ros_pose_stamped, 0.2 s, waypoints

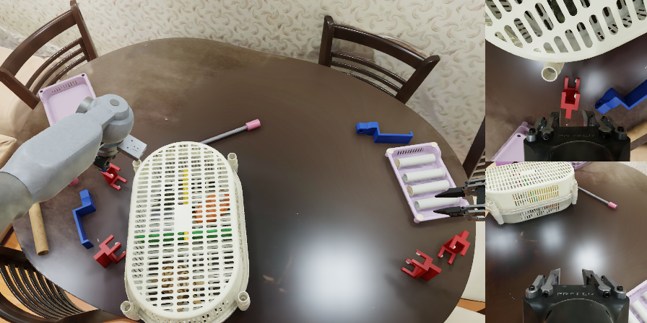R 281 -551 264, 42 54 -72, 79 -61 1, 37. L 696 157 140, 31 21 -93, -74 66 -10, 37. Camera 66 -25 1026, 50 -16 -85, -30 -95 0
right_pose: {position: {x: 0.2806, y: -0.5511, z: 0.2635}, orientation: {x: -0.833, y: -0.411, z: -0.335, w: 0.161}}
right_gripper: {position: 0.0367}
left_pose: {position: {x: 0.6962, y: 0.1575, z: 0.1400}, orientation: {x: -0.410, y: 0.892, z: 0.033, w: 0.189}}
left_gripper: {position: 0.0372}

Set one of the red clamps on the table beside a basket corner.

right_pose: {position: {x: 0.2811, y: -0.5513, z: 0.2639}, orientation: {x: -0.833, y: -0.411, z: -0.334, w: 0.162}}
right_gripper: {position: 0.0377}
left_pose: {position: {x: 0.7081, y: 0.1650, z: 0.1172}, orientation: {x: -0.363, y: 0.900, z: 0.079, w: 0.230}}
left_gripper: {position: 0.0381}
